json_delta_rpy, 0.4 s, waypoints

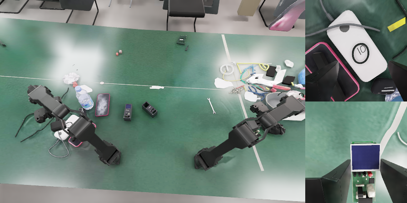R 185 -490 123, 10 9 -99, 38 -92 -4, 32. L 164 519 112, -6 13 -99, 90 44 0, 63. Camera -157 24 921, 49 2 -87, 5 -100 1

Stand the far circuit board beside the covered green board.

{"right": {"position": {"x": 133.7, "y": 97.5, "z": -2.1}, "rotation": {"roll": -1.7, "pitch": 3.6, "yaw": -5.5}, "grip": 0.31}, "left": {"position": {"x": -0.2, "y": -0.1, "z": -0.1}, "grip": 0.72}}
